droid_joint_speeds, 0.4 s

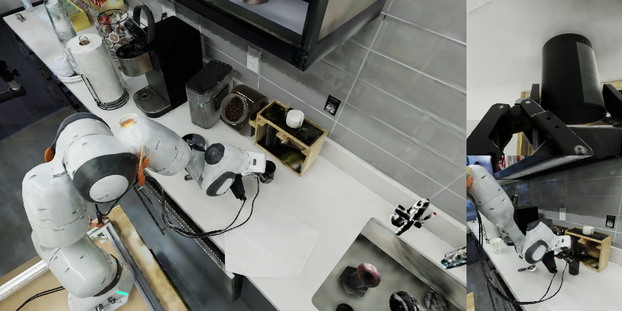R joints 10 18 -17 -133 -3 192 9, 668 -73 62, 63 -12 -77, 19 98 0, 68. Camera 201 -421 956, 37 45 -81, 77 -64 0

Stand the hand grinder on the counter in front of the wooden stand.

[-0.04, 0.00, 0.04, 0.00, -0.01, 0.00, -0.01, 0.00]
